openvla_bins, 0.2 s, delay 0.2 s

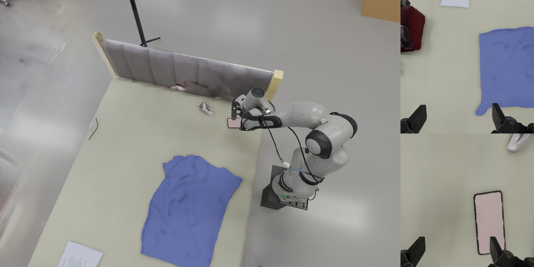R 254 -67 1632, -11 40 91, 8 -91 40, 89. L 21 686 1056, -45 25 86, 26 -88 39, 89. Camera 1626, 0 -39 -92

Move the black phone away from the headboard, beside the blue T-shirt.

130 123 139 127 131 126 254 128 128 128 128 128 128 255
